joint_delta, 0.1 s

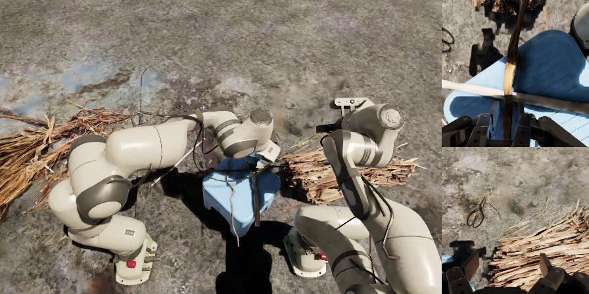R joints -5 -64 -7 -160 -3 125 -9, 348 -449 409, 49 -2 -87, -2 -100 1, 88. L joints -11 6 -54 -114 6 118 11, 250 -129 291, 0 -2 -100, -98 -18 1, 32. Camera -192 13 1213, 51 -2 -86, -4 -100 1

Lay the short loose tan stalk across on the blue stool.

L504481501519482471514499
